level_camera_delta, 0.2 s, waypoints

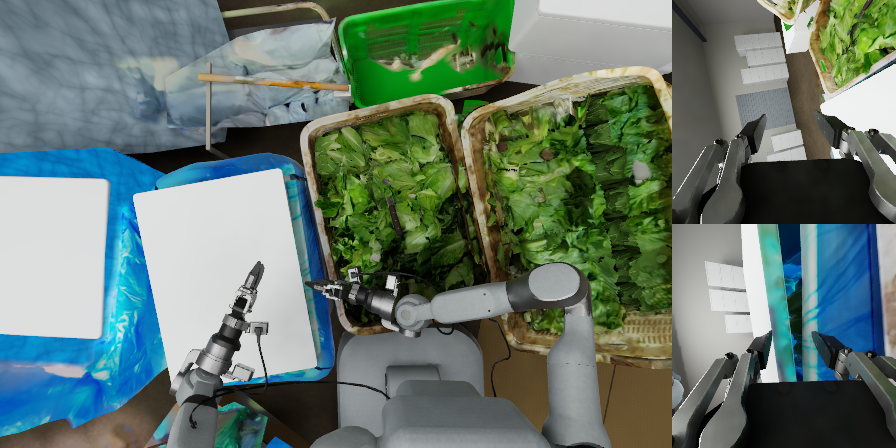R -136 1213 -135, -92 33 19, 34 94 4, 57. L -232 971 -72, 36 20 91, -14 98 -16, 65. Camera 1684, -6 100 2, 100 6 0

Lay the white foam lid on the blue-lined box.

R527475494501499502501 L500500500500500500501
